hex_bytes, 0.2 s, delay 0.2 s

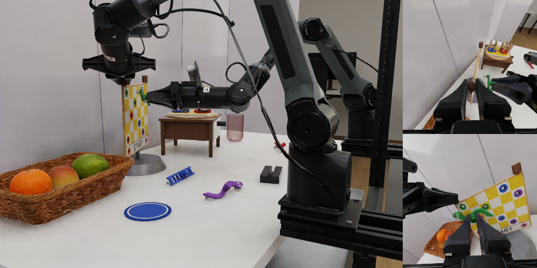R -125 77 954, -99 0 11, 10 42 90, 12. L -192 30 927, -7 50 86, 100 0 8, 16. Camera 282, 0 18 98, 100 0 0

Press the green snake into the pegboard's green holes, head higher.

8047FD84A7EF812817FFF800800800800800800FFF
